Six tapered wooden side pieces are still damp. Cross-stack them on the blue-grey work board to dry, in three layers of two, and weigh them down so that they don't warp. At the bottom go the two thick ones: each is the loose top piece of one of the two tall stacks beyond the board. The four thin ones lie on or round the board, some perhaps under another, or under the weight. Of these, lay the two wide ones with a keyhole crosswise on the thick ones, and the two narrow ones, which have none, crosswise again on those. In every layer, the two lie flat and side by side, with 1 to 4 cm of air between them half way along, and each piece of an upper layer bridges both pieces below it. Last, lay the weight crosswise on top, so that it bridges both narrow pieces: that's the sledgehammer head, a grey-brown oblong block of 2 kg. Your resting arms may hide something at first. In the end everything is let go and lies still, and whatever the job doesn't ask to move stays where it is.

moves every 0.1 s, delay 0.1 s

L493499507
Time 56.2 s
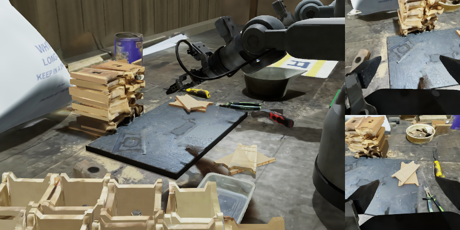C522 R552577578424555534539499592102e697522529 L499578491438557553565501576102e615525392

L485498514500498499500
L473496526499497499500
L466496535499496498500e456522527
L458494542499495498500e445522533
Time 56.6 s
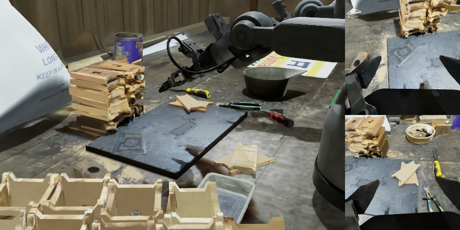C522 R552577578424555534539499592102e697522529 L492578497437559551563500578102e608530399

L455494545499496499500
L453494549499496498500
L453496547499495497500
L451495544497496499500
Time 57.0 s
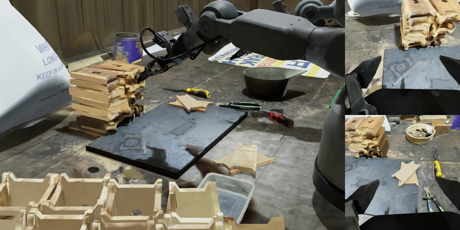C522 R552577578424555534539499592102e697522529 L474576514436562545557498582102e585536413

L454496547498496498500
L453496546498495498500
L453496545498495498500
L454498545498495497500e453478555
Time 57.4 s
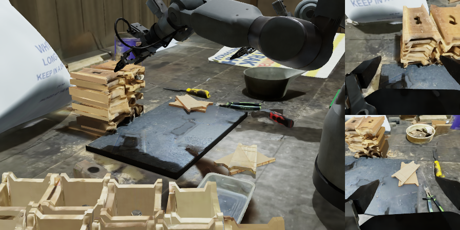C522 R552577578424555534539499592102e697522529 L455574532435565539551499586102e560532430

L452498543497494497500e452470555
L458497537497495499500
L466499531498496499500
L476503520498497498500
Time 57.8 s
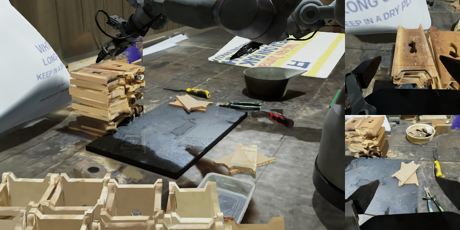C522 R552577578424555534539499592102e697522529 L438572549434567533545499589102e544523450

L482501514e477476517
L491501507e483485504
L495501499
L500502498
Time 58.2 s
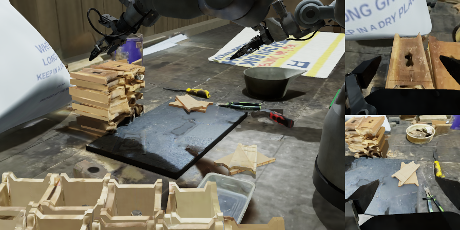C522 R552577578424555534539499592102e697522529 L432572554434568532543500590102e537515457

hold
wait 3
L494511503
L488521507
L486526507
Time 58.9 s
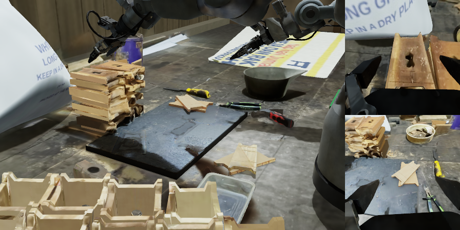C522 R552577578424555534539499592102e697522529 L431574555434568532543499590102e536514458

L488523505e487480516
L490519502e488481513
L490514500
L492511501
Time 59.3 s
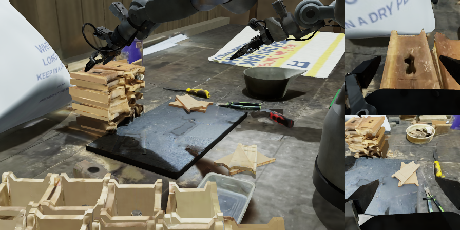C522 R552577578424555534539499592102e697522529 L426583557434568531543500590102e532507465

L495509503
L495507502
L495507501
L496506501
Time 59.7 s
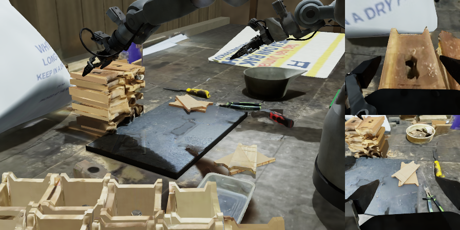C522 R552577578424555534539499592102e697522529 L424586558434569531543500590102e532504469

L496505501
L496505501e492483509
L497502501e493487506
L496498498497501502500
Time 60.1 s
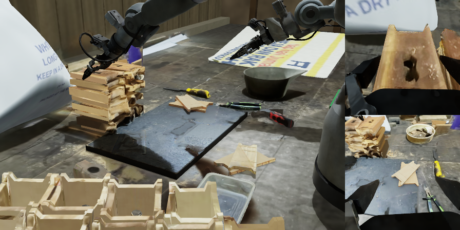C522 R552577578424555534539499592102e697522529 L424588559435569532542498591102e530500473

hold
hold
hold
hold
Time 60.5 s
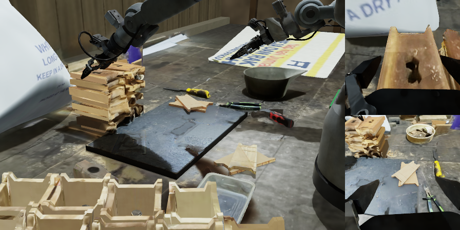C522 R552577578424555534539499592102e697522529 L423588558434569531543500590102e530498473

hold
L500500501500500500495
L500500501500500500495
L499499500500500500493
L499499501500500500493
L499499501500500500493
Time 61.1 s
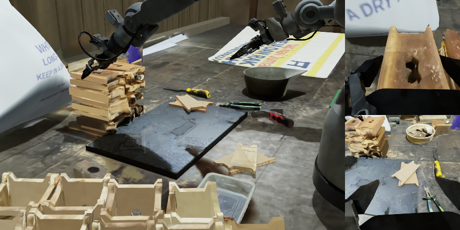C522 R552577578424555534539499592102e697522529 L423588558435569531542500591094e529498473

L499500500500500501493
L499499501500500501493
L500500501500500500495
L500500500500500500495
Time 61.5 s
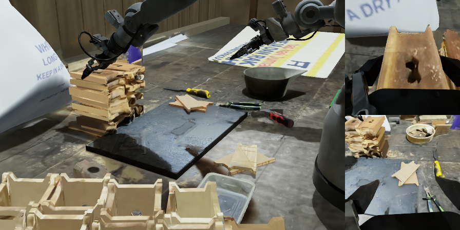C522 R552577578424555534539499592102e697522529 L423588558434569531542500591092e529497473

L499493500500500500506
L499486500
L500477502
L502473504
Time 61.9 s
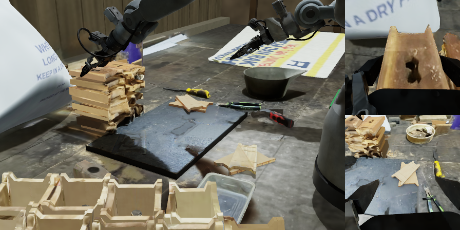C522 R552577578424555534539499592102e697522529 L422585557434569529542501591092e527497470

L502482506
L502492506
L501499502e503504500
Le503504500
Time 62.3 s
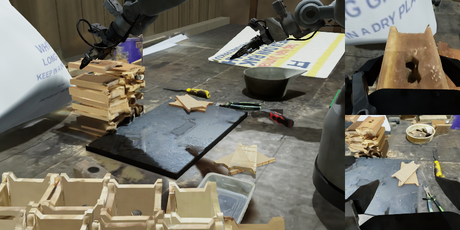C522 R552577578424555534539499592102e697522529 L423579558434569530542501591092e525498466

L502501502
L501500502
L501500502
hold
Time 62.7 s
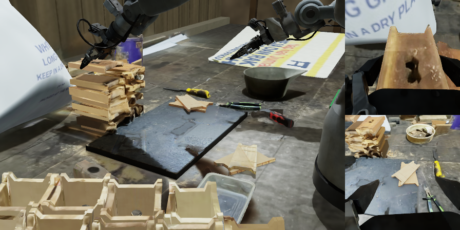C522 R552577578424555534539499592102e697522529 L423579558434569530542500591092e526499465

hold
L510498496500502500500
L519496491
L534492485501503500500
L546488486502505500500
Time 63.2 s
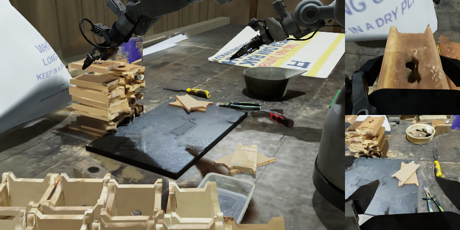C522 R552577578424555534539499592102e697522529 L427579554434569530543501590092e525503457

L557485484502507500500
L562483482501507500500
L564484480502507500500e507511444
L565487479502508500500e508506446
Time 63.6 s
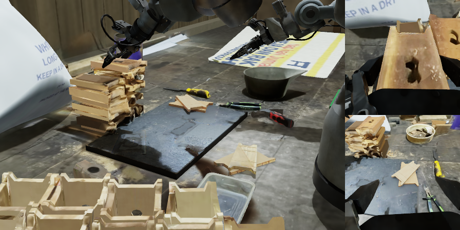C522 R552577578424555534539499592102e697522529 L448574545437569535549501587092e528511434

L562504477501508500500
L562519479501507499500
L551539481500506499500
L540551484500506500500
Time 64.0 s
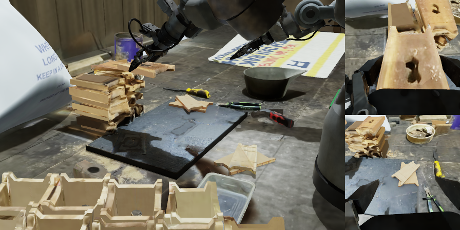C522 R552577578424555534539499592102e697522529 L470578536440569542557500582092e533514417

L530560487499506500500
L524566486498506499500
L519567487499505499500
L518567487499505500500e520516502
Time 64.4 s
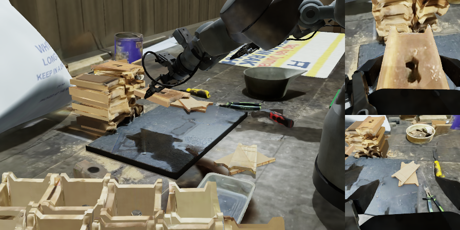C522 R552577578424555534539499592102e697522529 L482600532444568547564499577092e538518412

L517561487498505500500e520516505
L514555488498503499500
L505540492
L504534495499502500500
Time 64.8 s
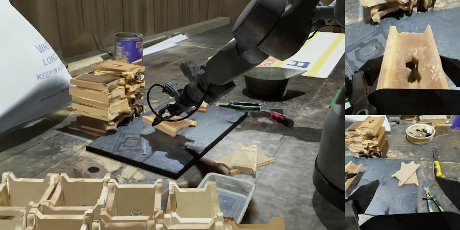C522 R552577578424555534539499592102e697522529 L488622529447569550568500573092e545523414

L502524496
L499518496
L499511499
L500507500
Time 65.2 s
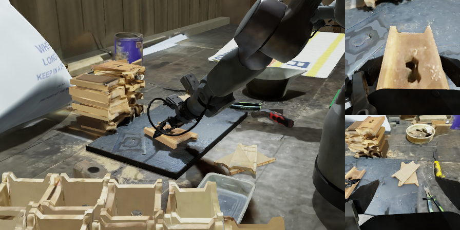C522 R552577578424555534539499592102e697522529 L488631528448569550569500572092e546525418

L500503500
hold
hold
hold
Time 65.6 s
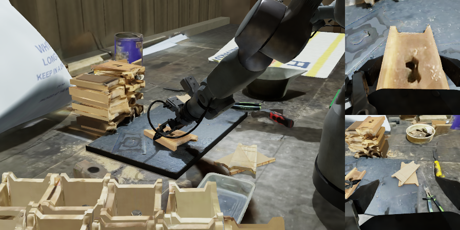C522 R552577578424555534539499592102e697522529 L488632528448569550569500572092e547525418

L500500500500500500514
L500500500500500500511
L500500500500500500509
hold
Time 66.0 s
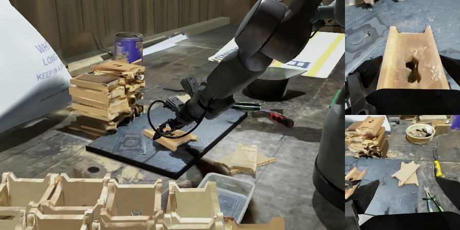C522 R552577578424555534539499592102e697522529 L488632528448569550569500572100e547525418

hold
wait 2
L500496500
L500493500
L500488500
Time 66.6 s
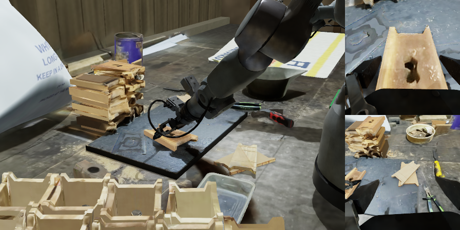C522 R552577578424555534539499592102e697522529 L489631529448569550570500572101e546525418

L499485499
L496474503501498500500
L494465506
L490450515502497501500
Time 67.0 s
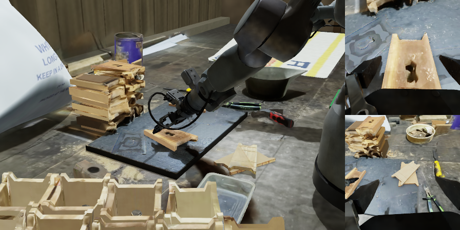C522 R552577578424555534539499592102e697522529 L488624528447569549569501573101e545524415

L485441520502495502500
L483436525503495502500e497499505
L483437526502496501500e498501509
L480440528502495501500
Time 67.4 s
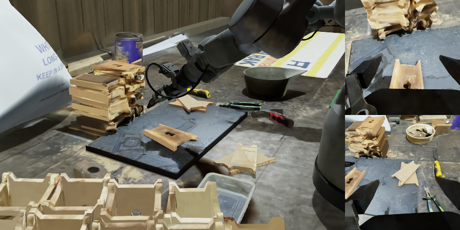C522 R552577578424555534539499592102e697522529 L483603535443568547564501577101e542522416

L478441531503495501500
L473449537503495502500
L468456540502495502500
L464471544501495501500
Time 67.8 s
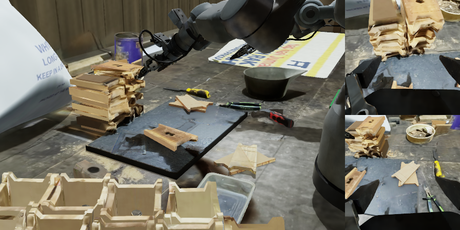C522 R552577578424555534539499592102e697522529 L474582549439566545559500580101e539521426

L458480545501494501500
L463491538500495501500
L468494531500496501500
L475498520499497501500e489482531
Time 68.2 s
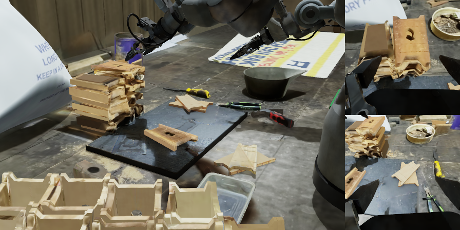C522 R552577578424555534539499592102e697522529 L461574567436564543555499584101e535517447

L482499514499497500500e489483523
L490500506
L496501501
L500502498
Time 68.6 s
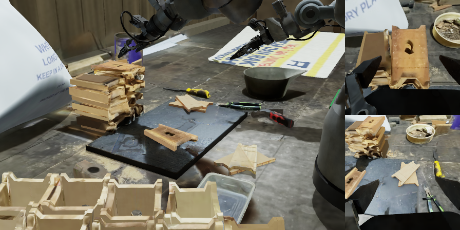C522 R552577578424555534539499592102e697522529 L455573572434564540552500585101e532512455

hold
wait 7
L494511505
L489520509
L487522508499501501500
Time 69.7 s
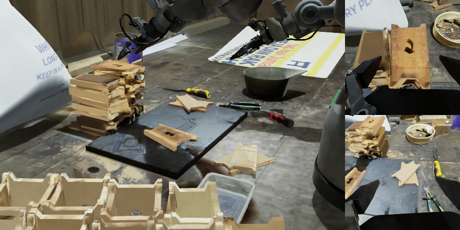C522 R552577578424555534539499592102e697522529 L453577574435564541552499585101e533511458

L488518505
L489514503
L492510504
L492507503
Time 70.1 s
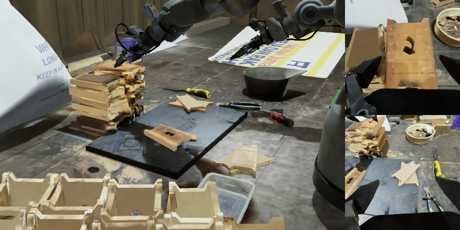C522 R552577578424555534539499592102e697522529 L450583576435564541553500585101e534510463

L494506503e496491509
L495506503e496491508
L494504503
L495505503
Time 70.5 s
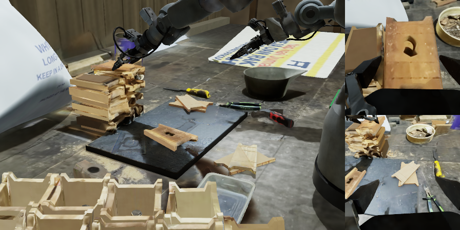C522 R552577578424555534539499592102e697522529 L448586577434564540553500585101e533507467

L495504502
L497502501
L498500501
L499498502
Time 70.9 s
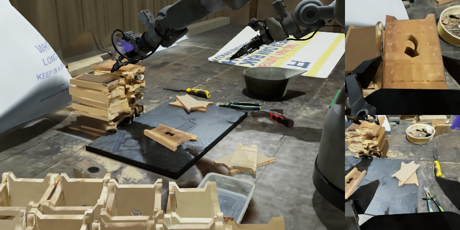C522 R552577578424555534539499592102e697522529 L447588577434564540552500585101e534506469

L500498502
L500498502
L500498502
L499498502
L499498502
L500498502
L500498502
L500498502
L500499502
hold
L500498502
L500498502
L500498501
L500498501501500500495
L499499501501500500495
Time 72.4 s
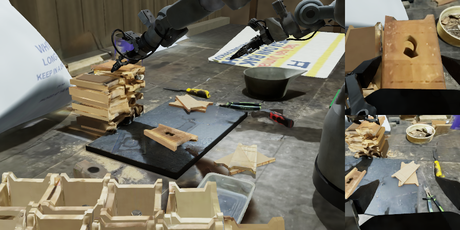C522 R552577578424555534539499592102e697522529 L447587577434564541553500585101e534506469

L499500500500500500493
L500500500500500500493
L500499501500500500493
L500499501500500500493
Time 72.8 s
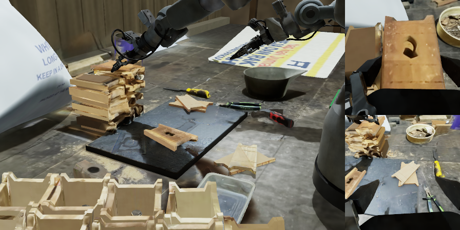C522 R552577578424555534539499592102e697522529 L447587577434564541553500585094e534506469

L499500500500500500493
L499500500500500500495
L500499500500500500506
L500493500
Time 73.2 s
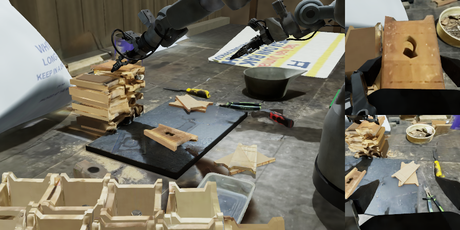C522 R552577578424555534539499592102e697522529 L447587577434564541553500585093e533506469

L500487501
L499477502
L499471503
L499477504
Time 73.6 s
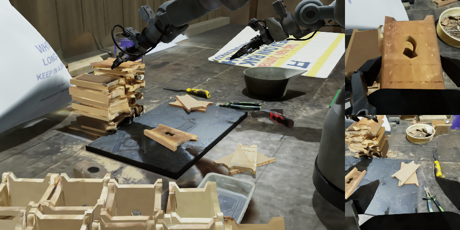C522 R552577578424555534539499592102e697522529 L447583576435564540552501585093e532506466

L500489505
L501498503
L500499501
hold
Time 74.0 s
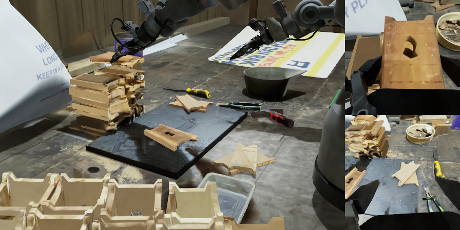C522 R552577578424555534539499592102e697522529 L447579577434564541553500585093e531506465

hold
L500498502
L500498501
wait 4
L508499496
L518498491500501500500
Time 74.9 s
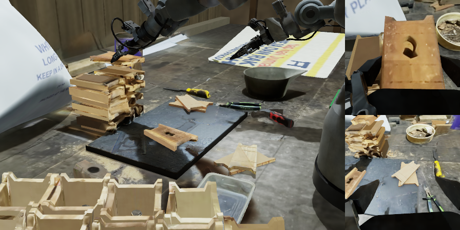C522 R552577578424555534539499592102e697522529 L447578576434563540552500585093e531507462

L535497485500503500500
L545495482501504500500
L556494481501505499500
L562492479501505499500
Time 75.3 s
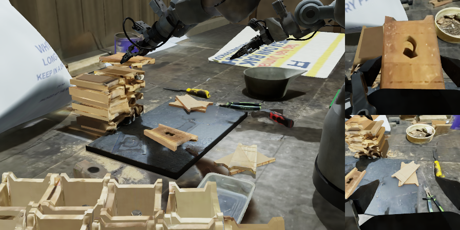C522 R552577578424555534539499592102e697522529 L459577569435564541554501584093e531512451

L565493478501505500500
L565496477501505500500
L563507477501506499500
L560516476501505500500
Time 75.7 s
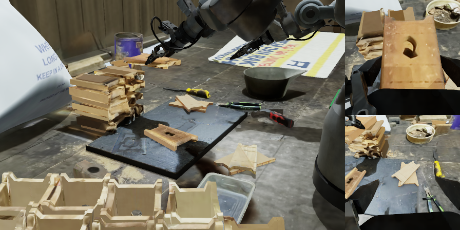C522 R552577578424555534539499592102e697522529 L483576558437564545559501581093e536519434

L552533478501504500500e524516471
L547545482500505499500e526516477
L536557483499505499500
L526561485499504499500
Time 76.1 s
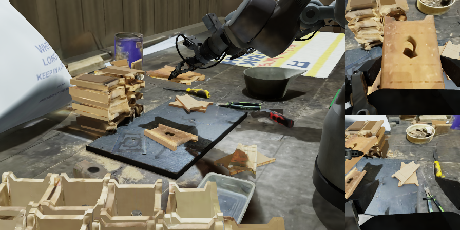C522 R552577578424555534539499592102e697522529 L502589551440563550564500577093e544524424

L522565486499503500500
L521565487499503500500
L520559489499504500500
L514552489498503500500e520511505
